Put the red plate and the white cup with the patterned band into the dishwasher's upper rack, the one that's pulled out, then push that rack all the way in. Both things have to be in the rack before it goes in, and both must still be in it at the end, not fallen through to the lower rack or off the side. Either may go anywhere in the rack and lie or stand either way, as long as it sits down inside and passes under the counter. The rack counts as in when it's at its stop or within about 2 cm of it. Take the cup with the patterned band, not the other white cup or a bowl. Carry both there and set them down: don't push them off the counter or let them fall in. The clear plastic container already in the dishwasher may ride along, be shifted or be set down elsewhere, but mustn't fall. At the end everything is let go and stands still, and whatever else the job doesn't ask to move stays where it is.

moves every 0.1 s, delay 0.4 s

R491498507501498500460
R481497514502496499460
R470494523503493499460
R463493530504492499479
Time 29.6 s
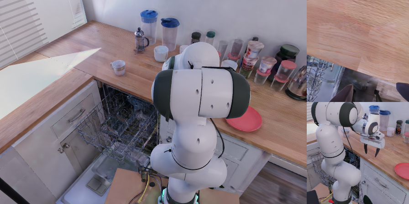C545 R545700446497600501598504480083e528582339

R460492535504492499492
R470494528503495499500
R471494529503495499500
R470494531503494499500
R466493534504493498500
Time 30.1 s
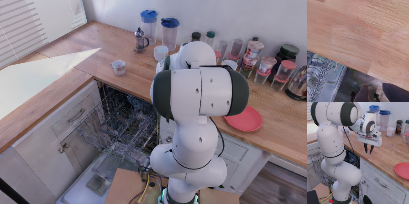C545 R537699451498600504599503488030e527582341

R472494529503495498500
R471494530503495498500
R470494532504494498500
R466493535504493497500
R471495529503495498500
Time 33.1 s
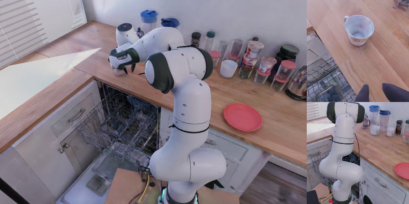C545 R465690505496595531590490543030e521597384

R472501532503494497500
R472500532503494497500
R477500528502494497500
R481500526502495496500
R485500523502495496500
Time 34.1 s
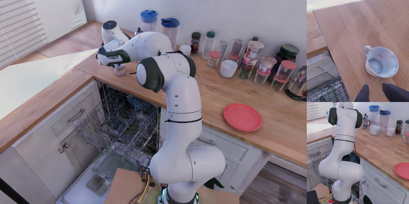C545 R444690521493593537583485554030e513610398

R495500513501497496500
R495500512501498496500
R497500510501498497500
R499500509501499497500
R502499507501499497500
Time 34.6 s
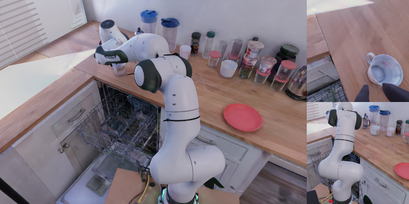C545 R440690524492592537581484556030e511614401

R503499507501499496500
R503499506501499496500
R503499506500499497500
R502500505500499497500
R503500505500499497500
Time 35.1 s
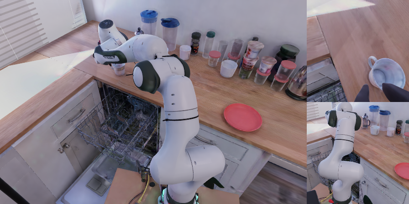C545 R438690525492592538581484557030e509616402

R503500504500499497500
R503500504500499497500
R502499504500499497500
R502499504500499497500
R503499504500499497500
R503500504500499497500
R503500504500499497500
R503500504500499497500
R503508508500500497500
R503516511500500497500
R502528516
R500537520
R498537521
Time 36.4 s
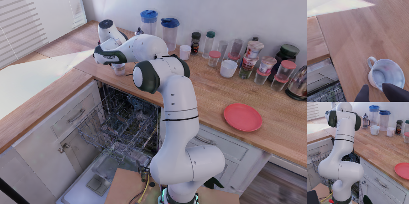C545 R438690526492592538581483557030e509617403

R496534522
R496530518
R497533514
R498533510
R499533506
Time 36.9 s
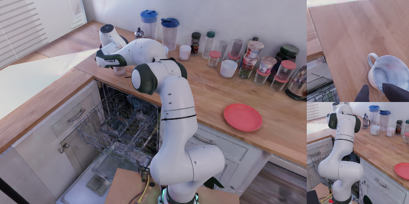C545 R439698530494592538581482556030e508622406

R500500500500500500500
hold
hold
hold
R500496500
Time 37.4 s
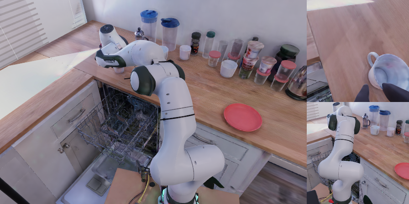C545 R438699533493591540581481556030e506626407

R500492501
R500490503499499499500
R499488505
R499492506
R497497508498499499500
R497501507
R497503506
R497503504
R498502503
R498500502
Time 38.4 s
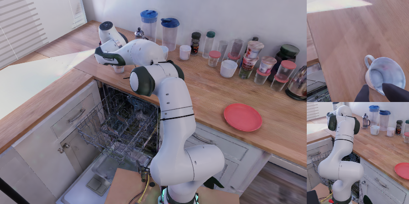C545 R439695535495592540580480557030e505626407

hold
hold
hold
hold
hold
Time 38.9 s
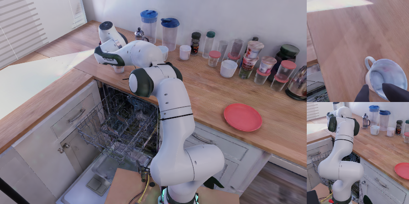C545 R438696536495592539580480557030e504629408

hold
hold
hold
R500504502
R500508503
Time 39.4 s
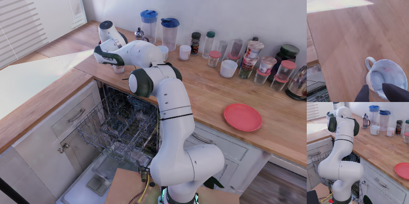C545 R438696536494592539580481557030e504630408

R500511504
R499513506
R499513507
R498512508
R497513508
R497515509
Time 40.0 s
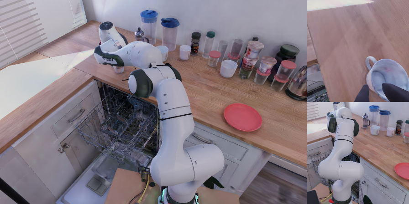C545 R438698536495592538580481557030e504631409

R497515509
R497515509
R497510507
R498505506
R499500505501500501470
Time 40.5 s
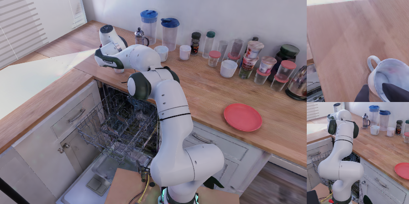C545 R438704538495593538580481558030e502636410

R500498504501500501470
R500498503501500501485
R500501501500500501494
R500501501500500500494
R500501501500500500494
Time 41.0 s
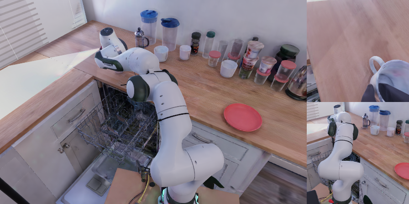C545 R437707540495592538579481558011e501640411

R501489499
R501477498
R505458487500498500494
R509441476500496500494
R515449461499493499494
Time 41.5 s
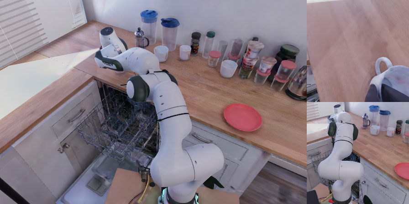C545 R437706540495592538579481558007e501640411

R521465448498490498494
R525483439498488497494
R523495446498489498494
R523500442499489498494
R522501440499488498494
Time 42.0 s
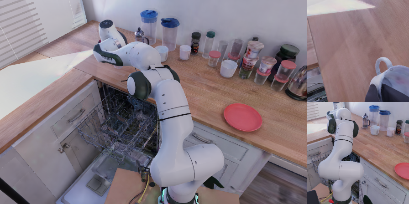C545 R437694537493592539577481561007e503632409

R522500436500486498494
R519497443500489498494
R521496442501489498494
R521496441501488498494
R522497437501486499494
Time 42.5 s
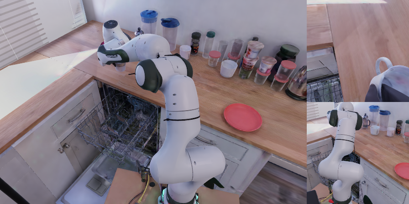C545 R442692523490593534568481571007e512614401

R520497445501489499494
R521497444502489498494
R522497442502488498494
R522498438502487498494
R521497447502490497494
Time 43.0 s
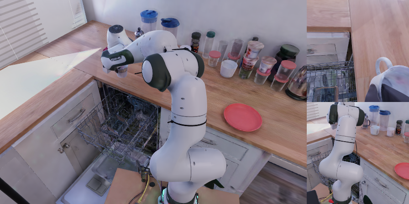C545 R448693506486594530555482581007e519602390

R523497446503490497494
R523498445503489497494
R524499441503487497494
R523500449503490496494
R525502448504490495494
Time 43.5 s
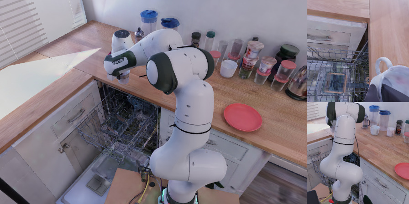C545 R452693493483595527544483588007e522594380

R526504447504490495494
R527507444504489496494
R526506453504491496494
R526513456505493495494
R524521458505493495494
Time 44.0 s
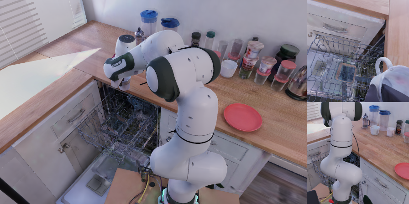C545 R455694477479595522531485594007e522588368

R521530456504493495494
R518526463504495496494
R516531469504497496494
R513535475505499496494
R511542477505499497494
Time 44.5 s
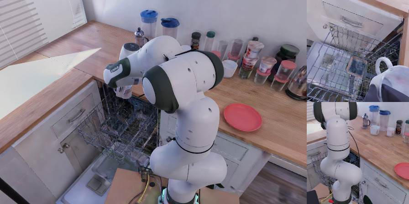C545 R459698463477596519519485597007e521585356

R509537481504499497494
R507541483503500497494
R504543485503501498494
R502547485503501499494
R502540486503501499494
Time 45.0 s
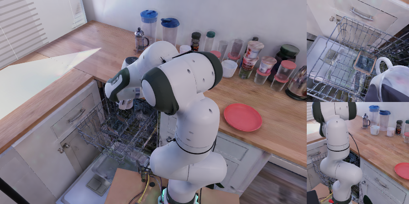C545 R461711454478596519513484598007e520585358

R502541485
R500540485
R497538483
R496531483
R494525483
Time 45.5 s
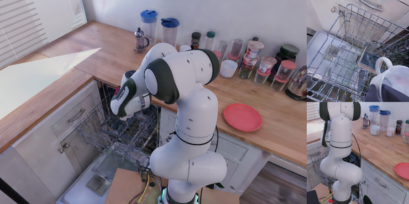C545 R462725451480596520512482598007e521588368

R494518486501501503494
R494513487501501503494
R494510489502501503494
R494508490502501502494
R493506489
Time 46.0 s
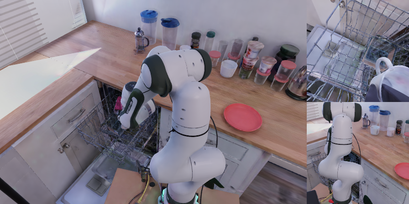C545 R462739448482596520512482598007e518593378

R492505489
R492505489501500503494
R494504489501500503494
R494502489501500503494
R495499489501501504494
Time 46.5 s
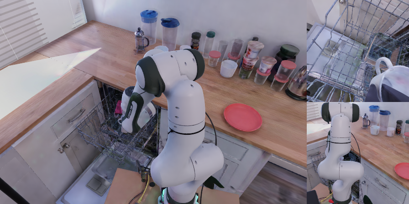C545 R462744447483596521513481597007e514596381

R494497490501501504494
R494496490501501504494
R495496489500500503494
R494495489500500503494
R494495489500500503494
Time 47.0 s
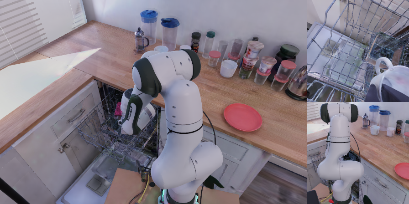C545 R462747447483596521513481597007e511598383

R495495489500500503494
R495496488500500503494
R495496488
R495496488
R495496488500500503494
R495495488500500503494
R494504490500500503494
R494513492500500503494
R493523494500500503494
R492530495500500503494
R491531495500500504494
R491530495500501504494
R491527494500501504494
R491525493501501504494
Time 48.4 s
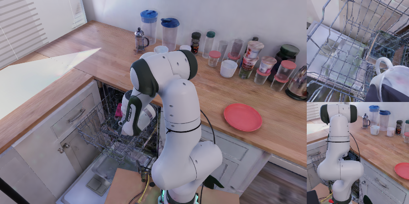C545 R462751448483596521513481597007e509600385

R491524492501501504494
R491523491500502504494
R492522490500502504494
R492519491500502504494
R493515491500502504494
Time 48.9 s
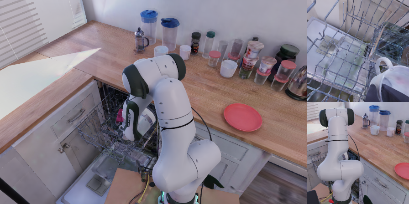C545 R462763449483596521511480597007e502609392

R493511491500502504494
R493508491500502505494
R492506491500502505494
R493505490500502504494
R493505489499502504494
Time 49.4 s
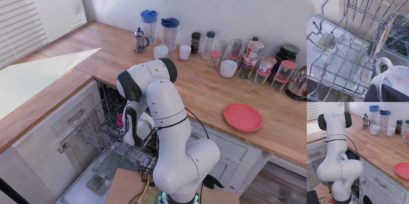C545 R462772449484596522511480597007e496616396

R493505488499502504494
R493503488499502504494
R493501487499501504494
R494499487499501504523
R494497487500501504523
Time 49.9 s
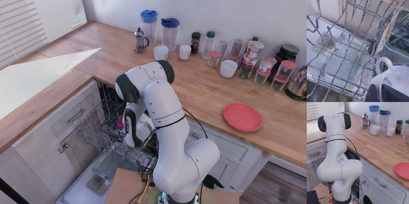C545 R461776450483596522512480597007e494620397

R494497486499501504516
R494497486499501504500
R495497486499501504500
R495497486499501504500
R495497486499501504500
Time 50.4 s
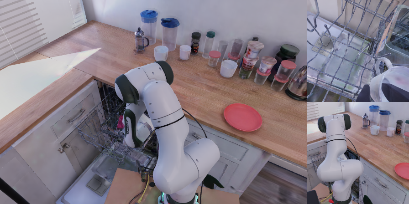C545 R461777450483596522512480597028e494621398

R495497486499501504500
R495497486499501504500
R496498486499501503500
R498498487498502502500
R499498490
R500498492
R501498493
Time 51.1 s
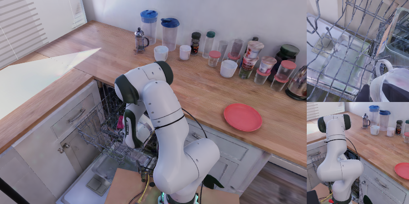C545 R460777450481596523512479597028e493621398

R501498493
R501498493
R501498493
R501498493
R501498493
R501497494
R501497495
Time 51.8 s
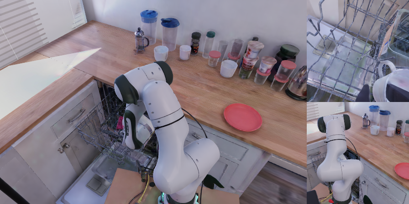C545 R460777448481595523513480597028e493621398

R501498496
R502498497
R502498498
R502498498
R502498498
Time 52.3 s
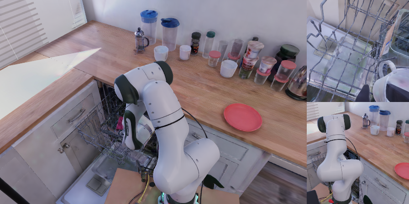C545 R459777447480596522514481597029e493621398

R502498498
R502498498
R502498498
R502498498
R502499499
R503500500
R503500500
R503501501
R503501501
R505490500
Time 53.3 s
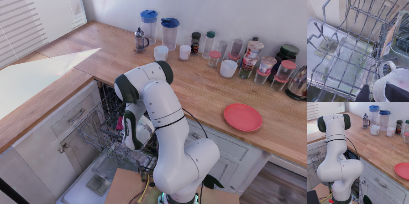C545 R459776446480596522514481597029e494620397

R508479499
R511464498
R514453498
R514442500500503498500
R512434501501507497500
R513425504501511496500
R514418505501515495500
R518415507501518495500
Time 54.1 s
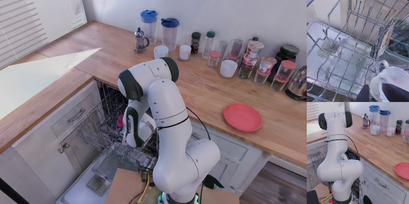C545 R461768445480596521514481597029e499613394

R521413508501520496500
R525415508501520496500
R528417508501521497500
R536422508501522497500
R541427508500522497500
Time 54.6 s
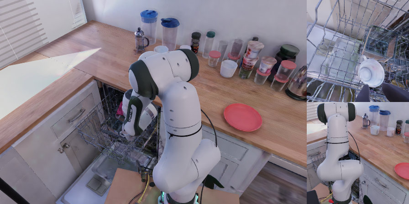C545 R467743447488596524525479595029e511594376

R543443507500520498500
R543456507500518499500
R541468507501517499500
R529479506501513500500
R530484508501511500500
